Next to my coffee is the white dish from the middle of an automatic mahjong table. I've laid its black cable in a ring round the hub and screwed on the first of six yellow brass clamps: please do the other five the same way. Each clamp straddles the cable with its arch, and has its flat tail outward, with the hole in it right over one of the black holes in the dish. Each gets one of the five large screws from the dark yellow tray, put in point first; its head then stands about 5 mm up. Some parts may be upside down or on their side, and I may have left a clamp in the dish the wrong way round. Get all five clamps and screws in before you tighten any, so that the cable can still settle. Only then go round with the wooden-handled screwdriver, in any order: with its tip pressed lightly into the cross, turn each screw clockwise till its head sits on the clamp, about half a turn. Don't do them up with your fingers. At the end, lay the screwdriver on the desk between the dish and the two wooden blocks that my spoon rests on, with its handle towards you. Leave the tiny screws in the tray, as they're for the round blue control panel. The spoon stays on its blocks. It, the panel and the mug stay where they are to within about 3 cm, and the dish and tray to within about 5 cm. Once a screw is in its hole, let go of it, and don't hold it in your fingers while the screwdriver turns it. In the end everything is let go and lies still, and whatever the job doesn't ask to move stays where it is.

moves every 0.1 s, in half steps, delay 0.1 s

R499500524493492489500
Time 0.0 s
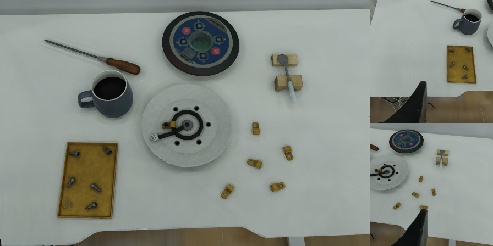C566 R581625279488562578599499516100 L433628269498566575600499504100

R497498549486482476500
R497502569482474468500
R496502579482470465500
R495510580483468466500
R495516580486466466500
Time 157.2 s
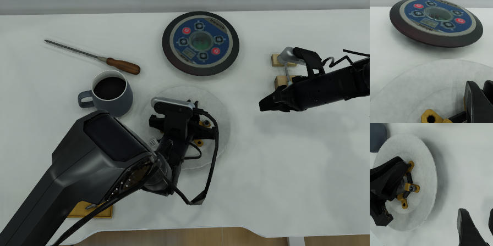C566 R549695350436576512575559531026 L510701354530538587595486473012

L502500497
L502500497501500498490
L502500497
L502498497501500498504
L502500497
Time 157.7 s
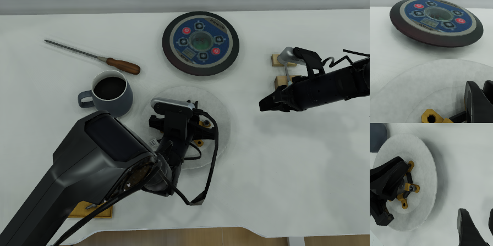C566 R549695350436576512575559531026 L510701354530538588595486473012

L502500497500500500490
hold
L501500498500500500504
hold
L501500498500500500490
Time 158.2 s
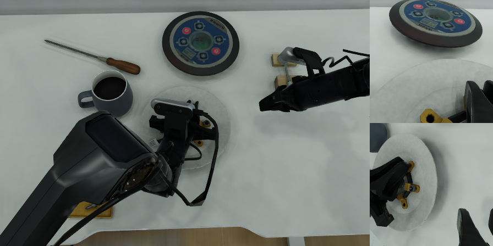C566 R549695350436576512575559531026 L510701354530537588595485473012

hold
L501500498500500500504
hold
L500500500499502502514
L500500500499502502509
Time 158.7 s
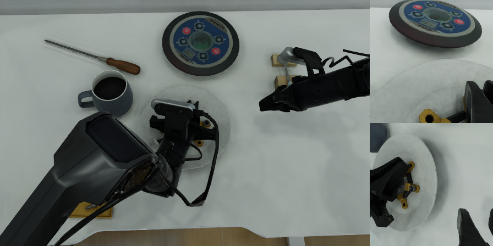C566 R549695350436576512575559531026 L510701354530537588595485473016

hold
hold
hold
hold
hold
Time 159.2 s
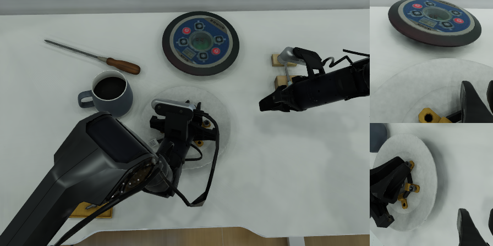C566 R549695350436576512575559531026 L510701353531538587595485473021

L485484490492504504500
L473468479483508509500
L459472468473514514500
L453484460468518518500
L446500452465522521500
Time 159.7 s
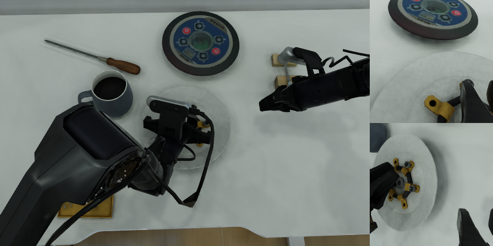C566 R549695350436576512575559531026 L506698348534551579594488468021

L444506445464522523500
L442506441464524523500
L440504440466524524500
L438506440466526527500
L438506440468526528500
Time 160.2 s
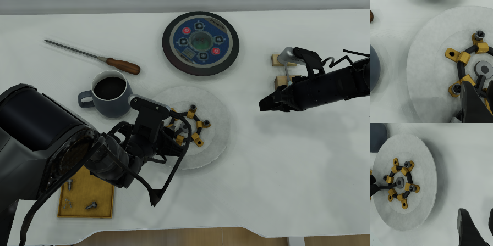C566 R549695350436576512575559531026 L495699337535573559590492457021

L437506437469528529500
L437506437471528530500
L438506440472528532500
L439506442475530534500
L440504444478530534500
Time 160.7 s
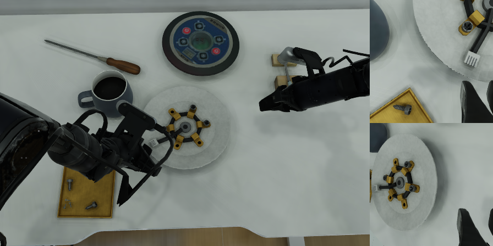C566 R549695350436576512575559531026 L481700323526591533579499439021

L440504444478530534500
L441504446477530533500
L441504446477532533500
L440504447475532531500
L443504447474532530500
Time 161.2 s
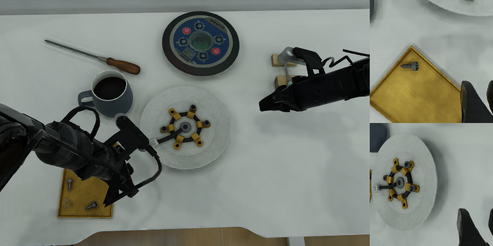C566 R549695350436576512575559531026 L471700312510598514562505422021

L444502448474528530500
L446502449474528530500
L450506457476530530500
L455508464480530528500
L469508475485524522500
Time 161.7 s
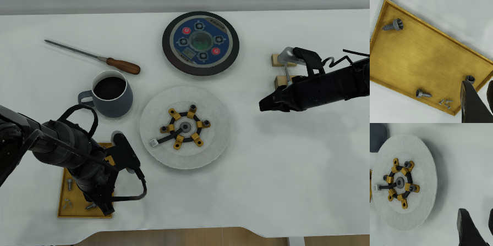C566 R549695350436576512575559531026 L460701302492600498545502411021

L482518484490514515500
L492526491494508508500
L495528496496504505500
L498526499
L502524501
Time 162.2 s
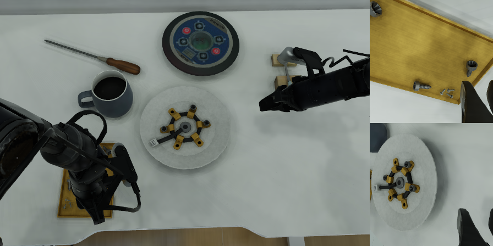C566 R549695350436576512575559531026 L457705299484598493537500407021

L503522502500500500500
L503522502
L503520502499500502500
L503514502
L505510504
